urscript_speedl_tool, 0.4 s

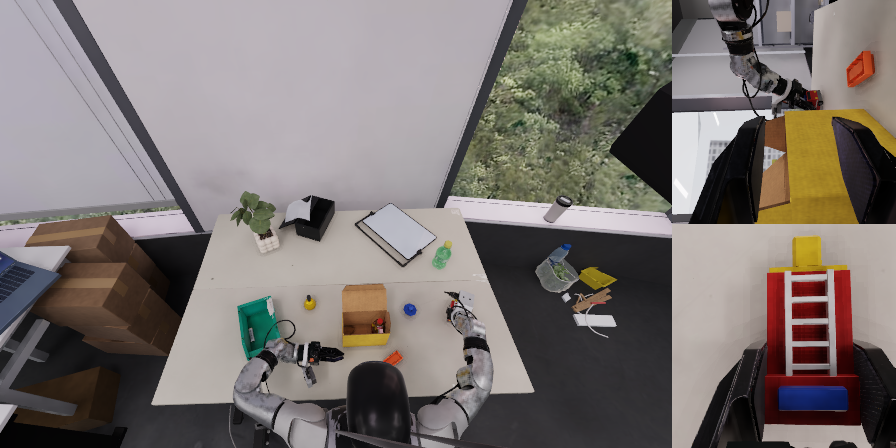R 432 1011 430, 22 82 53, 92 0 -39, 40. L 5 928 259, 100 2 -3, -2 100 -1, 38. Camera 1039, -1 76 65, 100 1 0

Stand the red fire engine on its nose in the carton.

speedl(in_tool([0.022, -0.001, -0.024, 0.00, 0.01, 0.01]), a=5) # right
rq_move(255) # right
speedl(in_tool([0.000, 0.000, 0.000, 0.00, 0.00, 0.00]), a=5) # left
rq_move(143) # left
